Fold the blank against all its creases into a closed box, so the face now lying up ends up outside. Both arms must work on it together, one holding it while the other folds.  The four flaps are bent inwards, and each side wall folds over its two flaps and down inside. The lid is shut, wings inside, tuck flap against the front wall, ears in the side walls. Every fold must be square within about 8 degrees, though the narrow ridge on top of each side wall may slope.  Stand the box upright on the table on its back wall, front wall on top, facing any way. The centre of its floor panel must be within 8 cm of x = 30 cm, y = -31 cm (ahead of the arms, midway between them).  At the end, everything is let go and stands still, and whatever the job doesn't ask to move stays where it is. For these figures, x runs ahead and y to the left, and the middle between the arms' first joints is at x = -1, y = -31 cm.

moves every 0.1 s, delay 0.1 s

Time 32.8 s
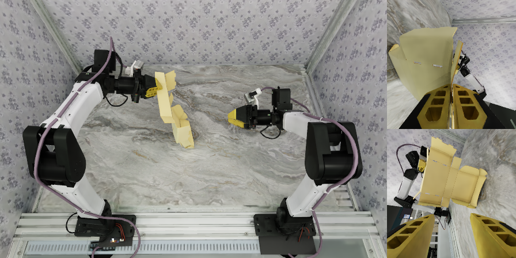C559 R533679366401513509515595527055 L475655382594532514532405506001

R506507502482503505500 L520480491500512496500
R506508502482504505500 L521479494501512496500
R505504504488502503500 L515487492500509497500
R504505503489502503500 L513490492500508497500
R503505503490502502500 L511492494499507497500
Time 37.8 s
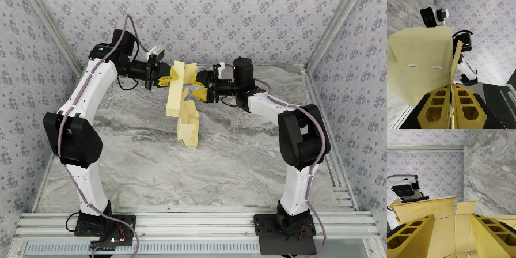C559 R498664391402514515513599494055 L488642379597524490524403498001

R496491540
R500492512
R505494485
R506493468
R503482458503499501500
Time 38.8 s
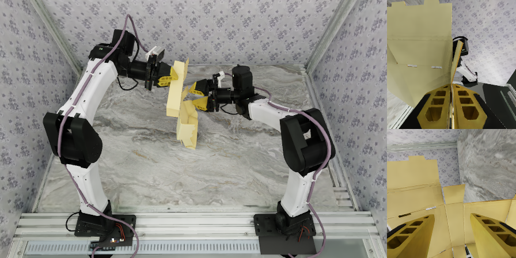C559 R499668381403518514516598487055 L488642379597524490524403498001

R494473460507501504500
R494471459508502504500
R495472461508502504500
R495472461508502504500
R495472461508502504500
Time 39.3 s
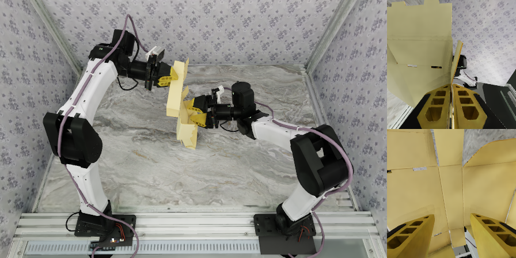C559 R497668364402518513516598488055 L488642379597524490524403498001

R496475463507502504500
R496476461506502504500
R496477461506502504500
R497478463506503504500
R496477465506503504500
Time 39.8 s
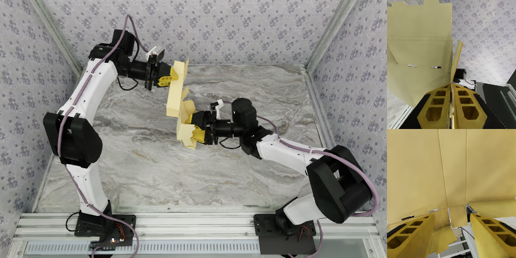C559 R496667348402518512517598489055 L488642379597524490524403498001

R495478466506503504500
R494479465505503504500
R495481464504503504500
R503488491504504504500
R511495518503505504500
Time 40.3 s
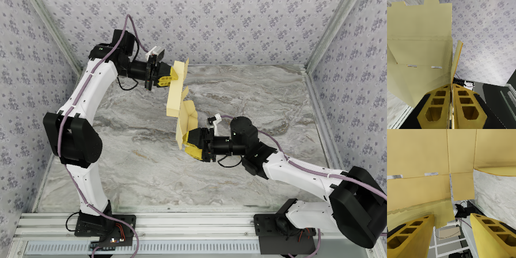C559 R493664331402517511516598492055 L488642379597524490524403498001

R515499534502505503500
R513504538503502503500
R508503533504498503500
R504497529507496504500
R499493530509495503500
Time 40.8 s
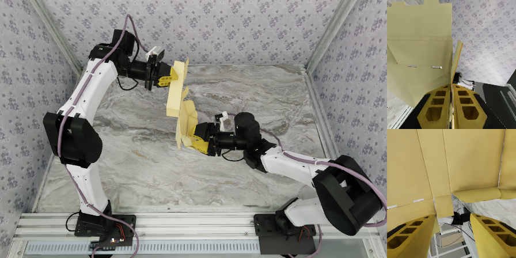C559 R499675343404522518519597484055 L488642379597524490524403498001

R494490533511495503500
R492491533511495502500
R493499533510495501500
R493504532509496501500
R493504530508496501500
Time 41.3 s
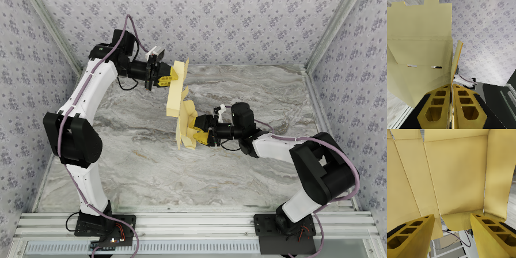C559 R499682355405525516522596485055 L488642379597524490524403498001

R493508528508496502500
R492509528509497503500
R492508526509497504500
R494499533509497505500
R496487542510497505500
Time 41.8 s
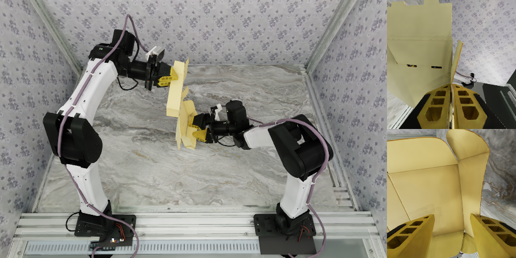C559 R498695364405528515526595483055 L488642379597524490524403498001

R497479547511497506500
R498479542510497505500
R498486532506496503500
R498491527503496501500
R499492528502496501500
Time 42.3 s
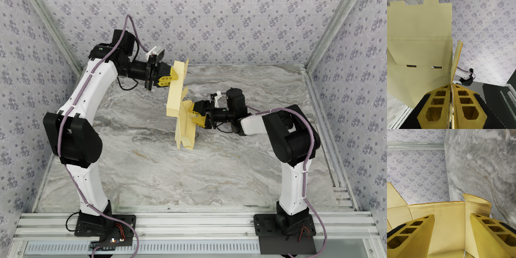C559 R498693379404523518522597490055 L488642379597524490524403498001

R500493529501497501500
R501493529501497501500
R499494504501497501500
R497493479501497501500
R495493464501497501500
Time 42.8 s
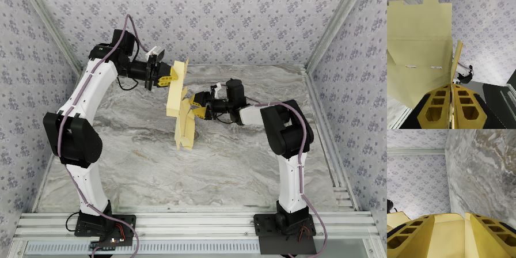C559 R498693390404523518522597491055 L488642379597524490524403498001

R495485457503497502500
R490469459508498504500
R489462465511499505500
R490464466511500505500
R491469466509501504500
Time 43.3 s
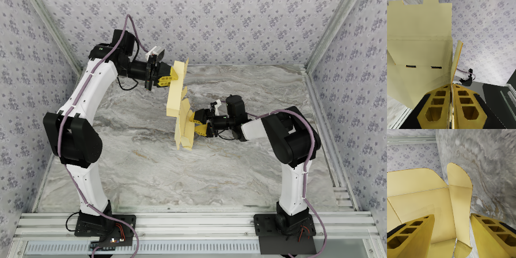C559 R498698371404527513525596485055 L488642379597524490524403498001

R492473467508501504500
R492474466508502504500
R492473468508502504500
R493474472508502504500
R493473478508502505500
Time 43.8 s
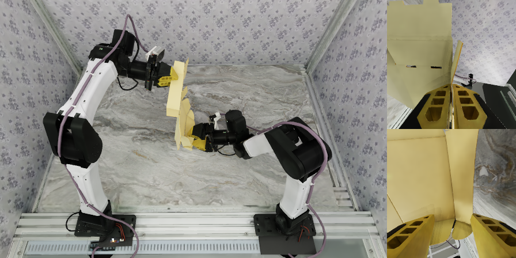C559 R497698354405527512526596486055 L488642379597524490524403498001

R494474483508502505500
R495476485507502505500
R495476491507502505500
R495476493507502505500
R495477494507502505500
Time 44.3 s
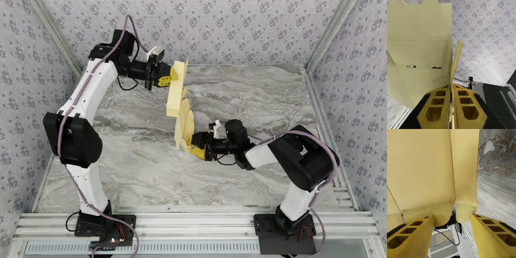C559 R496697346405527513526596487055 L488642379597524490524403499001

R495478493506502504500
R495478493506501505500
R495477494506501505500
R495478494506501505500
R495478494506501505500
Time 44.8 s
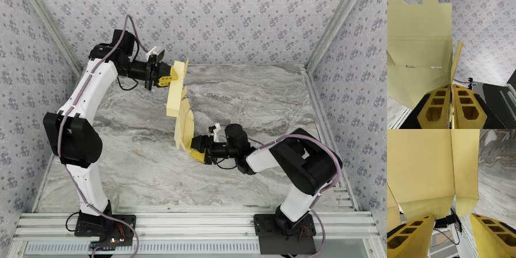C559 R496696342405527513526596487055 L488642379597524490524403499001

R495477497506501505500
R496478500506501505500
R496478502506501505500
R496479502506501505500
R496479502506501505500
R496479501506501504500
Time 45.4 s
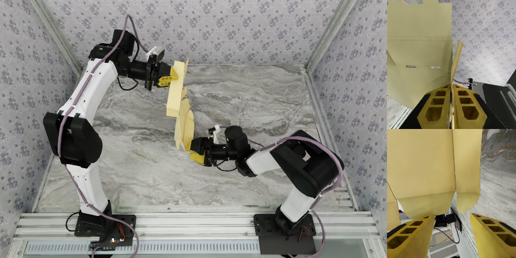C559 R495696340405527513525596488055 L488642379597524490524403499001

R497482501505501504500
R498488501503501503500
R499496501
hold
hold
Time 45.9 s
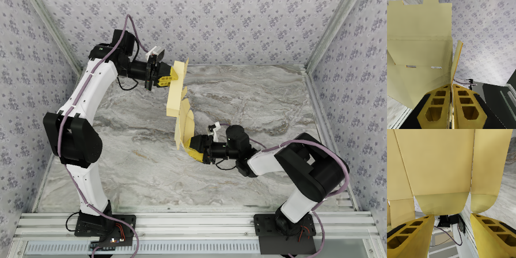C559 R495690341404522515521598493055 L488642379597524490524403499001

R500502500
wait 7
R511496502
R520492504
R525490504
R520491502
R516495498500496499500
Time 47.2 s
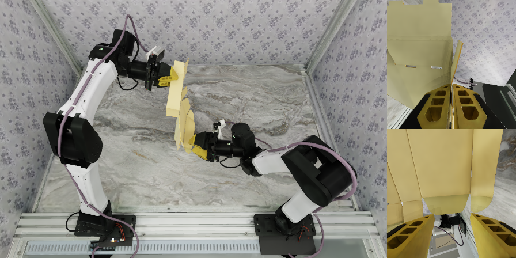C559 R498688343404521518520598492055 L488642379597524490524403499001

R514499495499495498500
R515498496499496498500
R514496496499496499500
R512497495499496499500
R511498495499496499500
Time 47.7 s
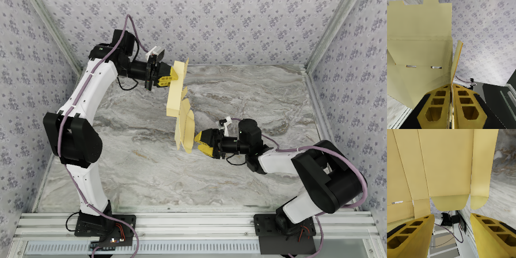C559 R504685344404521518520598493055 L488642379597524490524403499001

R511498496499496499500
R511497496499497499500
R509497496499497499500
R506497495500497499500
R504499495500497500500
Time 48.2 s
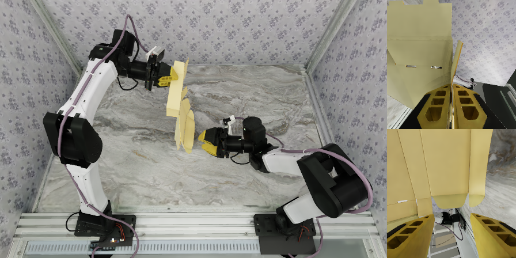C559 R507685345404522518521598492055 L488642379597524490524403499001

R503499496500497500500
R503499496500497500500
R503499497
R502499497
R501499497
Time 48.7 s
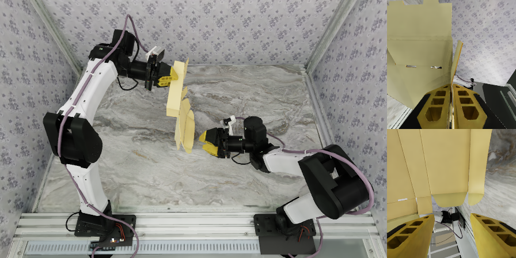C559 R508685344404522517521597492055 L488642379597524490524403499001

R500499498
hold
hold
hold
R511498511506499500500 L499500501500494499500
R523496521513497500500 L497500503501487498500
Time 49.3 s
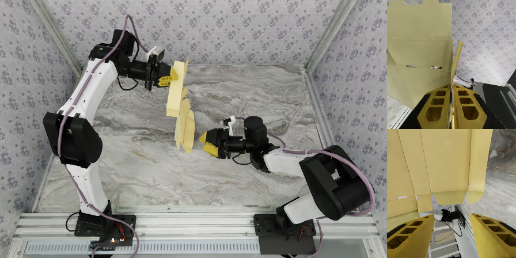C559 R508685343404522515521597493055 L488642379597524490524403499001

R521496520513497500500 L497494503503487498500
R520495522516495500500 L497474508511484498500
R519497522517492499500 L497464512515482497500
R516500519513493499500 L496471510513484498500
R520500522515494499500 L495474512511481498500
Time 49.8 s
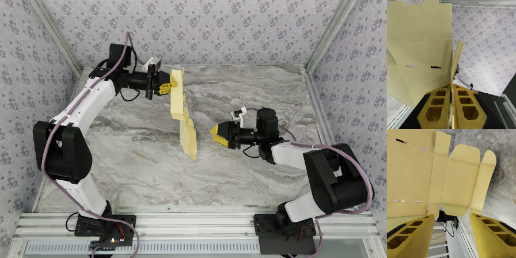C559 R519682352403519518521597511055 L487649378597523502522403511001

R521501520517492499500 L495475515511479497500
R518502518513493500500 L495477511510481498500
R521501521515493500500 L496472512512480497500
R522501520516492500500 L495470513513478497500
R518502518513493500500 L495472510512481497500
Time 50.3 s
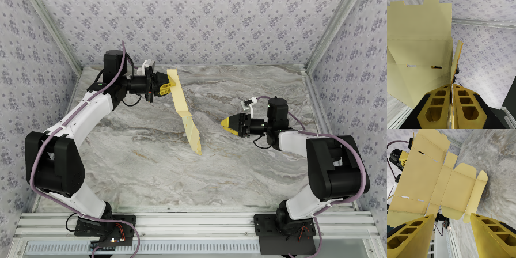C559 R527681360403516517521593530055 L486649380596522518520403514001

R520503519513493500500 L494471511512480497500
R519505515512492500500 L493469513513479497500
R519505516511493500500 L493471511512480497500
R513505508512495500505 L495470509513477497500
R506506499513495499505 L496468508513473497500
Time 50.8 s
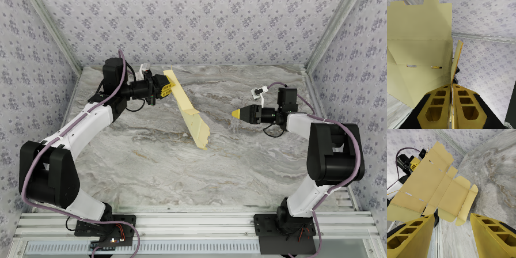C559 R537678370402514516521582553056 L485651381591522536517403517001

R502505497516495499500 L497468506514469497500
R503503500518496499500 L495465508515467497500
R505500503520497499500 L492464511515465496500
R505499503520497499500 L489464513515464496500
R505498504522497498500 L487464513515463495500
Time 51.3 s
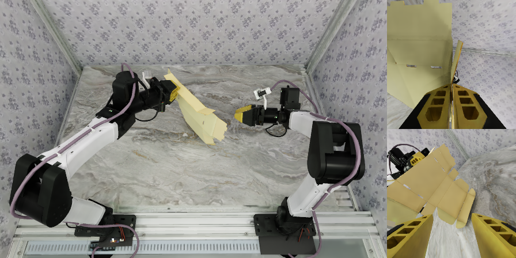C559 R539679370402514516521569569060 L489652379580524556517403517001

R504497504523497498500 L485463511515462494500
R504496504524497498500 L482461510515461494500
R505495505524497498500 L480460509515461493500
R505495504525496498500 L478459509516461492500
R505494504525496498500 L477461508515461492500
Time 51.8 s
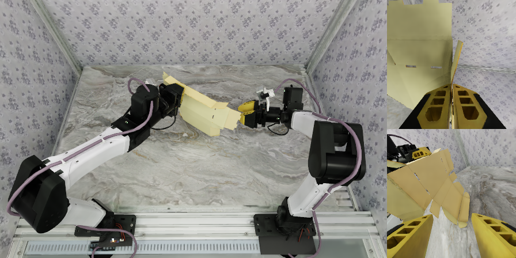C559 R542678371403514518523545586060 L492652379554523581515403517001

R505493504525496498500 L478464507514461492500
R504493505524497499500 L479470507513461492500
R505492505524497499500 L481471507512461492500
R505492505524497499500 L481465507513461490500
R503496502517497499500 L480459506514468489500
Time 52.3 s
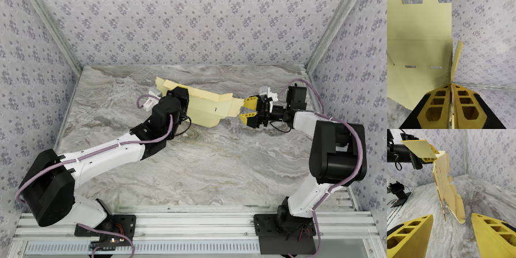C559 R544676372403512520522516596060 L492653379524518595514402515001

R501498501510498500500 L478460504513476489500
R499499500505498501500 L478464503511483490500
L483466502509487490500
L487469502508490491500
R499502498 L489469502508491491500
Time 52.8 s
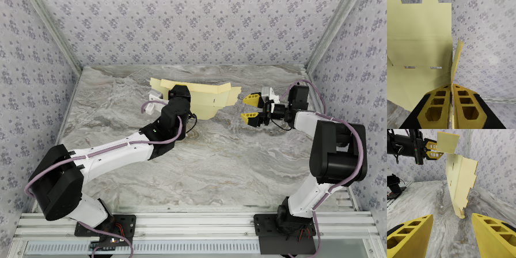C559 R545675373403511521521502598060 L490651380508513599511401512001

R499503498497499501500 L490473501507493492500
R499504498497499501500 L492482500505494494500
R499504499497499501500 L494490499503497497500
R499504499497500500500 L497494499
R499505500497500500500 L499496499
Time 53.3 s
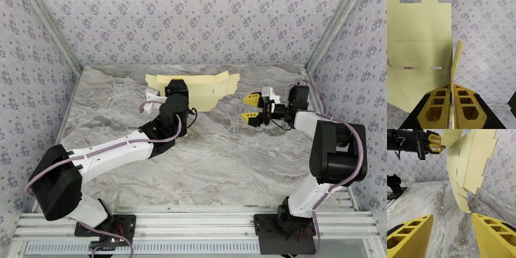C559 R545674373402509520520501598060 L487644381501506600503400506001

R500505500497500500500 L500497499
R500504500 L500498499
R500503501 L500498499
L500498499
R500499502 L500498499
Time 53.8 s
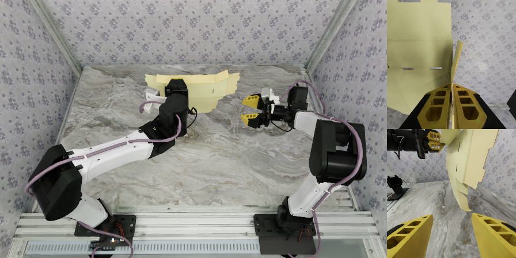C559 R545676372402509519520505598060 L487643381501506600502400505001

R500498502
R500497502
R500498502
R500498502 L501502500
R500498502 L501502500
R500498502 L501502500
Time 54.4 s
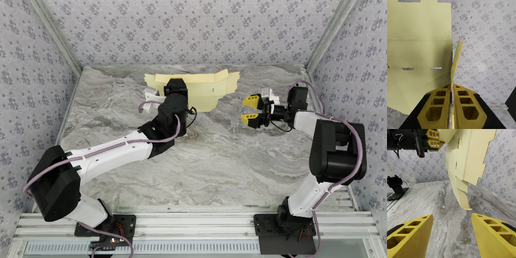C559 R545676372402510519520505598060 L487642381501505600502400505001

R500499501 L501502500
L501502500
L501502500
L501502500
R490497510505499503496
R481494519509498505500
R473493524511497508500
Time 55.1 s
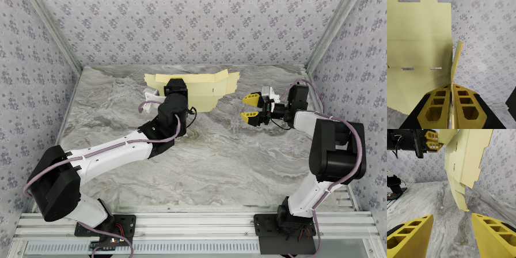C559 R544675375402508520520502598058 L487642381501505600502400505001

R468489525513496509500
R475486518512497508500
R472484512511499506500
R471480509510501504500
R477479505509503503500
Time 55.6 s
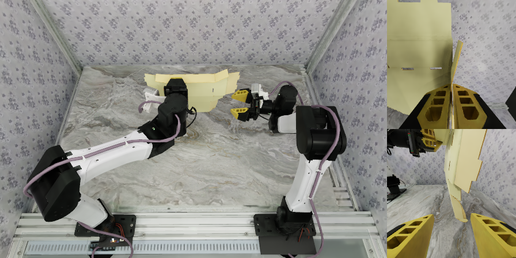C559 R535678381401501512512497599057 L487642381501505600502400505001

R482484507506505502500
R487489508503506502500
R488491508502506502500
R488491508502506502500
R489491508502505501500
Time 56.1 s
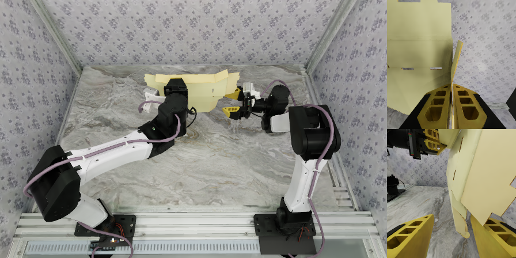C559 R528675380401499511511493599057 L487643381501505600502400505001

R492492508502505501500
R495493506501505501460
R497494504501506501460
R498495502501505501473
R498495500500505501493
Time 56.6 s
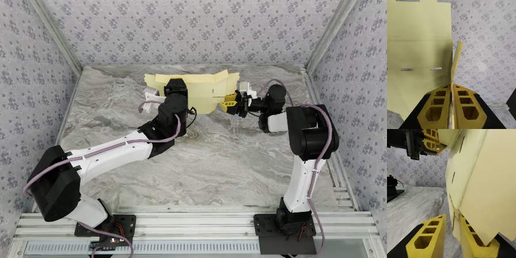C559 R525674381401499511511492599018 L487643381501505600502400505001

R498496499500505501485
R499496499500505501488
R499496499500505501500
R499495499501505501500
R499495499501505501500
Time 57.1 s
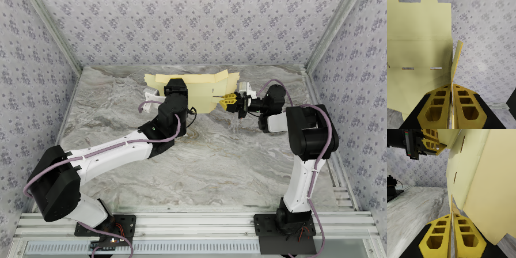C559 R525675381401499511512492599001 L487643381501505600503400505001

R499495499501505501500
R499495499501503501500
R499494500
R499494500
R500494499
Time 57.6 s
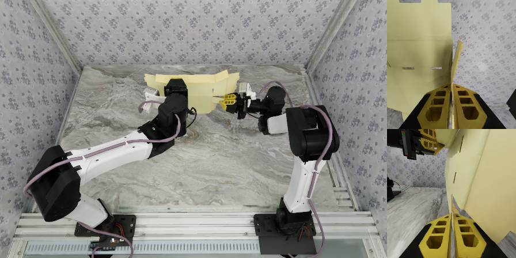C559 R525675381401498515515493599001 L487643381501505600503400505001

R500495499
R500495499
R500495499
R500495499
R500495499
R500496500
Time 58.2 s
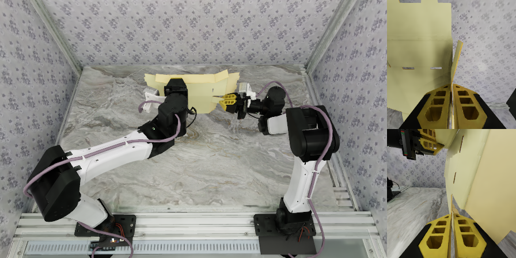C559 R525675381401498516516493598001 L487643381501505600503400505001

R500496500
R500497500
R500497500
R500497500
R500497500
R500497500
R500498500
R500498500 L500502500
hold
L500502500
L500502500
L500502500
L500502500
L500502500
L500502500
R500498498493500499500 L500502498
R500498495485500499500 L500502497
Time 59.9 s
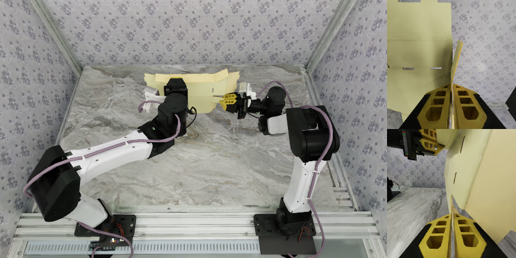C559 R525674381401498515515492598001 L487642381501505600502400505001

R500499493478500499500 L501502495
R500503492473501499500 L502505495500500501500
R500510492469501499500 L503512494
R500516491466502499500 L504516493498500503500
R500522490464502498500 L504521492498501504500
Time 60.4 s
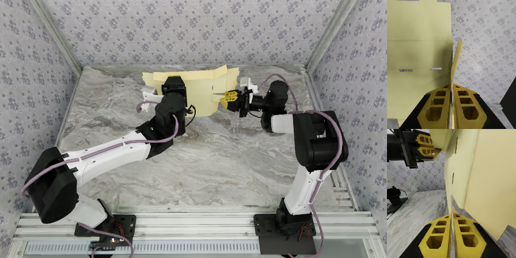C559 R525669378401501514514509599001 L486639380500502600499400502001

R500525489463501498500 L504525491498501504500
R500527490464501498500 L504527491498501504500
R500528489465501498500 L504528491498501504500
R500529489465501498500 L504529491498501504500
R500530488465501498500 L504530492499501504500
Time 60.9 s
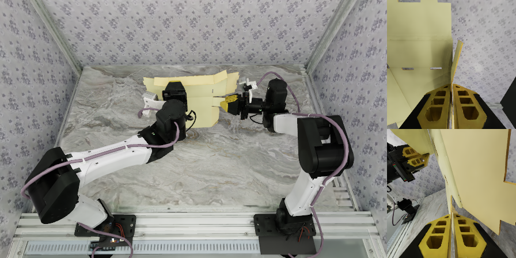C559 R525672376401507514516541590001 L486643378500502600498400502001

R499531487465503496500 L504532492499501504500
R499532487465505494500 L503534493499500504500
R499534486465506492500 L503535494499500505500
R498536485465506492500 L503537494499499505500
R498537485465506491500 L503539494500499505500
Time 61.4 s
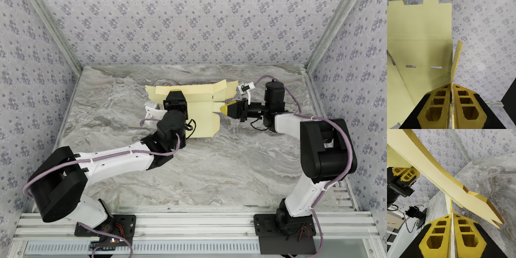C559 R526677374402515516522565573001 L486650375501501600498400501001

R498537485465505490500 L502539494500500505500
R498536485466504490500 L501538493500500504500
R498534485467503490500 L501536493501500504500
R498537484466503490500 L502537493501500505500
R498540483465502490500 L501539493500500505500
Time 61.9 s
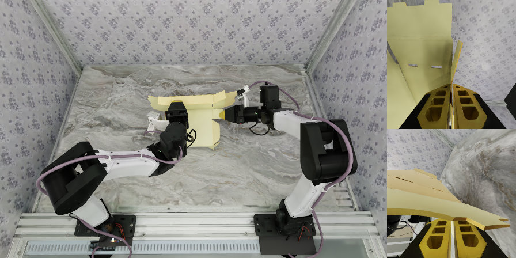C559 R526686373408534518538581544001 L487663374501501600498400501001

R496542482464501491500 L500540492500499505500
R495544482463500491500 L499542492500499506500
R495547480462499491500 L499543492500499506500
R495546479462498491500 L498542492500499506500
R495543486469498492500 L498537501500499506500
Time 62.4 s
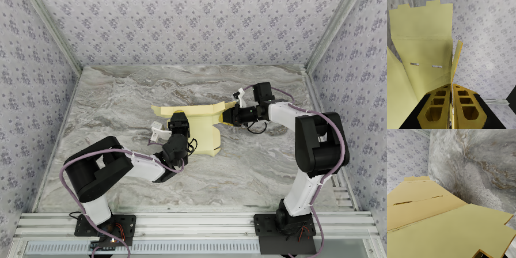C559 R526695374415551511552584516001 L487676372501500600497400500001

R495541491476498492500 L497531509500499506500
R495534489481497495500 L497522510500499505500
R495531489484497496500 L498518512500500505500
R496530489485497497500 L499517513500500505500
R497532489486497497500 L500518514500500505500
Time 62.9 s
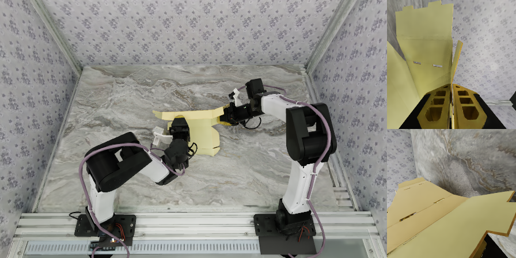C559 R525702378421561506561579506001 L487685374501499600497400499001

R497533488486497497500 L499518512499500506500
R496531486486497497500 L499516510499500506500
R496529485486497497500 L498514509500500506500
R496530484486497497500 L499515508500500506500
R497531483486497497500 L499516507499500506500
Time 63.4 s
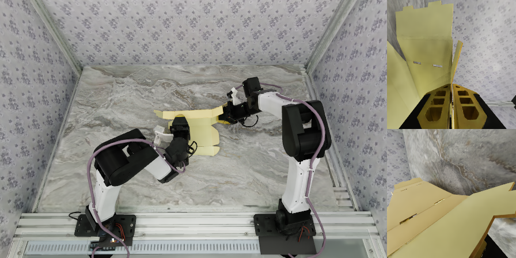C559 R525705381424565507565576505001 L487689377501499600497400499001

R497531482486497497500 L499516507499500506500
R497528481486497498500 L499513506499500506500
R497526480486497499500 L499511505499500506500
R497525478485497500500 L499509504499500506500
R497525478485497500500 L498509504499500506500
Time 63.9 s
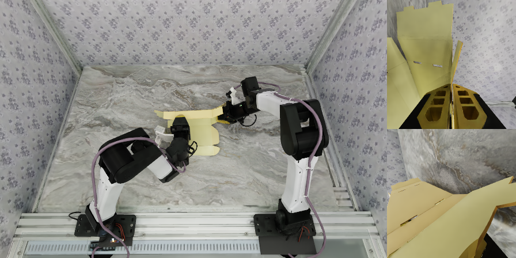C559 R524707382426567507568573506001 L487691378501499600497400499001

R497525477485497500500 L498509504499500506500
R497525477485497500500 L499509504499500506500
R497523478486497501500 L499507503499500506500
R498517480489497501500 L499503502500500504500
R500510485492498500500
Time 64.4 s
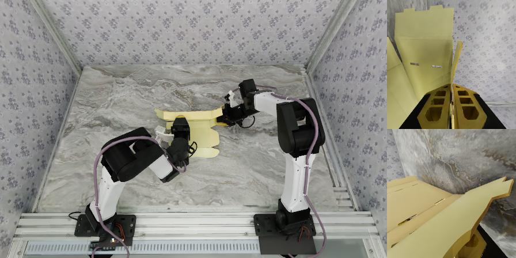C559 R523711381426567502567574501001 L487693379501500600501400500001

R502508487494498499500
R502508488495498499500
R502508489496498499500
R502508490496498498500
R502508491497499498500
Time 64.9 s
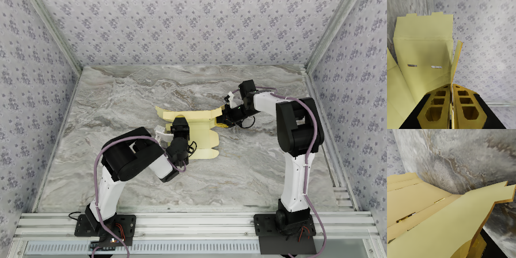C559 R523711380425566500566575499001 L487693379500500600502400500001

R502508492498499498500
R502509494499499497500
R502509495499499497500 L501501499
R502509495499499497500 L501501499
R502508495 L502501499
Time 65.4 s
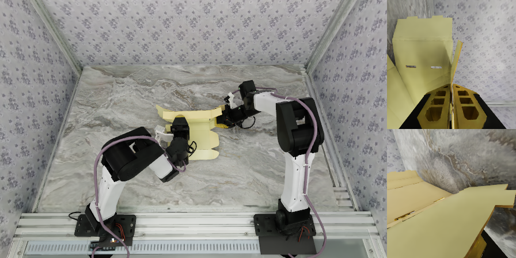C559 R523711379424565498565576499001 L487692379500499600502400499001

R502508496 L501502499
R502508496
R502508496
R502507496498501498500
R502507497498501498500
